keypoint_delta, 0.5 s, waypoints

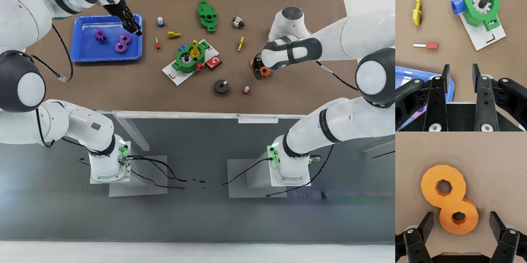R 326 984 630, 1 100 1, 95 -1 33, 83. L -231 809 693, 42 91 -6, 25 -18 -95, 33. Camera 1001, 1 95 31, 100 -1 0

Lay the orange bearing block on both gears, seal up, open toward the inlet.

R500501496493499499501501502 L500501500499500503501498495
